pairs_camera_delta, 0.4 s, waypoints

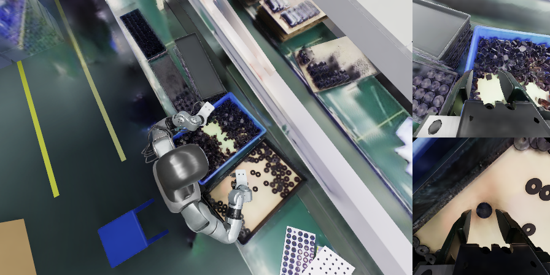R 164 237 938, -3 -7 100, 100 -2 2, 43. L 27 -123 942, 54 -35 77, 72 67 -20, 45. Camera 984, 0 -27 -96

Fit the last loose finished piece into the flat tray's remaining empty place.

R: position x=+4 y=-10 z=-37 rotation rx=+1.8 ry=+0.9 rz=+0.1 grip=+3 | L: position x=+88 y=+95 z=-24 rotation rx=-0.2 ry=+4.8 rz=+20.6 grip=+1
